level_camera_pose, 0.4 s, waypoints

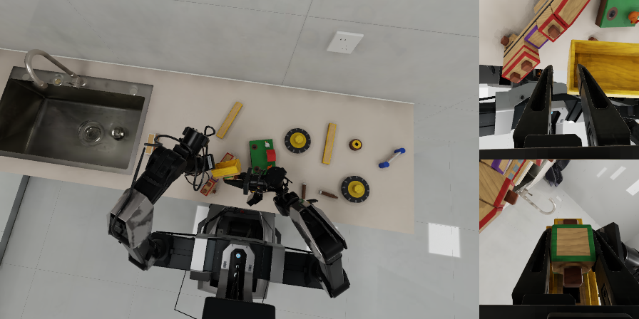R -43 777 77, -98 16 13, -20 -74 -64, 31. L -113 741 111, 32 95 5, 93 -32 20, 20. Camera 950, -1 98 19, 100 1 0
R489694269402516513480426436031 L472685278532595505593468520020

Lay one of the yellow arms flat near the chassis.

R505696265420546539440430462000 L469678285530595513595470501020
